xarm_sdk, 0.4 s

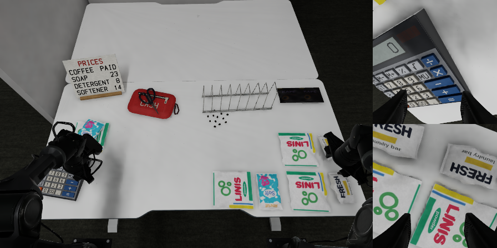R 258 -470 143, 7 -21 -98, -94 -33 0, 51. L 256 390 87, -5 35 -94, -64 -73 -24, 52. Camera 14 -7 861, 48 2 -88, 0 -100 -2
right.set_servo_cartesian([258.3, -470.5, 143.2, 179.8, -12.6, -70.4])
right.set_gripper_position(438)
left.set_servo_cartesian([256.4, 389.9, 87.5, -165.4, 14.9, -37.2])
left.set_gripper_position(441)

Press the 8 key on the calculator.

right.set_servo_cartesian([258.4, -470.4, 143.4, 179.9, -12.7, -70.4])
right.set_gripper_position(443)
left.set_servo_cartesian([266.5, 451.1, 77.2, -162.5, 15.6, -31.5])
